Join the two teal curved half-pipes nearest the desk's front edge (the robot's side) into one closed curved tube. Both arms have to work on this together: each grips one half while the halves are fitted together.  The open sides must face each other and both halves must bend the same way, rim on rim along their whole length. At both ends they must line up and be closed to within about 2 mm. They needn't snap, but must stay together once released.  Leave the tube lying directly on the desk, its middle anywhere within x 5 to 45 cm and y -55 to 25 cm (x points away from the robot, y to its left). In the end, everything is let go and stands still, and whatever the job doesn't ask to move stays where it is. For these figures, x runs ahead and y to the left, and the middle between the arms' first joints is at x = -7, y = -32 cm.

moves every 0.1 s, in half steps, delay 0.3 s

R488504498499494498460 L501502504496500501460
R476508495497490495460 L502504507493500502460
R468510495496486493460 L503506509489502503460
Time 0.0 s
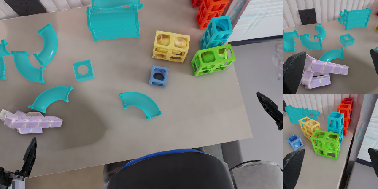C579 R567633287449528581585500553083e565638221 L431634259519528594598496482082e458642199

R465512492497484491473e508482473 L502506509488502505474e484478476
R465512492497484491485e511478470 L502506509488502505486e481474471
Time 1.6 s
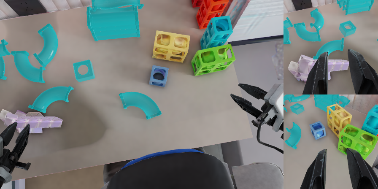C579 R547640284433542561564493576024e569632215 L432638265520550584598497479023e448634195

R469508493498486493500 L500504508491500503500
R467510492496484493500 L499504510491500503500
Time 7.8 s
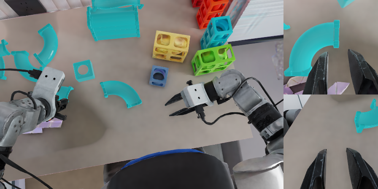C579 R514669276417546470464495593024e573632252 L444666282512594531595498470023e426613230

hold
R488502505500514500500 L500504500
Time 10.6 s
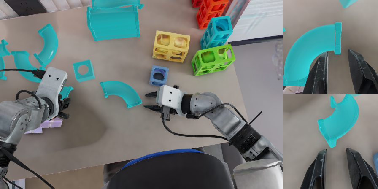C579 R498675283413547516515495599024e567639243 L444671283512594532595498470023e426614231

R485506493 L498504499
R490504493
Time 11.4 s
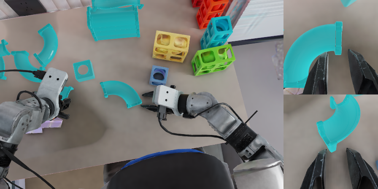C579 R496676283414547516515495599024e565640244 L444672283512594531595498470023e426614231

hold
hold
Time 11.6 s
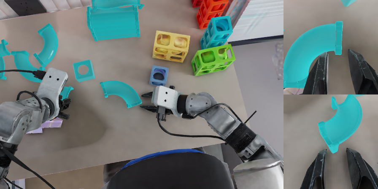C579 R496676283413547516515495599024e565640244 L444672283512594532595498470023e426614231

hold
hold
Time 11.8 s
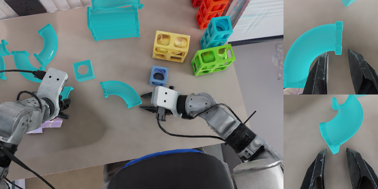C579 R495676282413547515515495599024e565640244 L444672283512594532595498470023e426614231

hold
R498500499500500500492 L502502501500500500493
R497500497500500500492 L502504499500500500493
R499500498500500500479 L502504499500500500479
R500500500500500500483 L502502501500500500483
R502500501500500500489 L501500502500500500492
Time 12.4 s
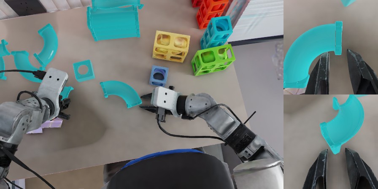C579 R495676282413547515515494599019e565640243 L444672283512594531595498470019e426615231

R502500501500500500489 L500500500500500500492
R500500500500500500489 L500500500500500500492
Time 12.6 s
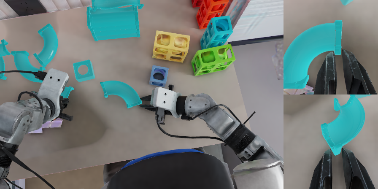C579 R495676282413547515514494599012e565641243 L444672283513594531595497470008e427615231

L501494502
L503490503
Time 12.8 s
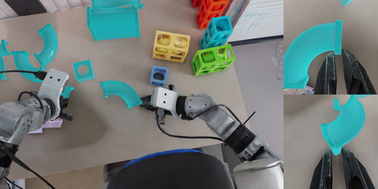C579 R495676282413547515514494599012e565641243 L444672283512594531595497470008e427615231

L504486501
L506484502
L507482504
L503482505
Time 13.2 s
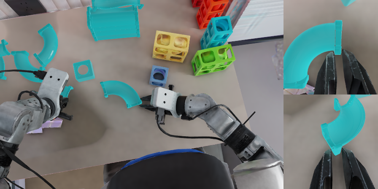C579 R495676282413547515514494599012e565641243 L444672283511594531595498470008e427615231

L503486503
L503486503
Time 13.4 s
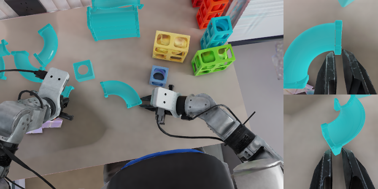C579 R495676282413547515514494599012e565641243 L445671283512594531595498469008e427614231

L501486502
L503484503
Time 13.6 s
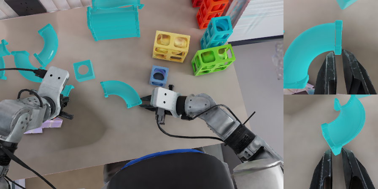C579 R495676282413547515514494599012e565641243 L445670283512594531595498470008e427614232

L503484503
L503482503
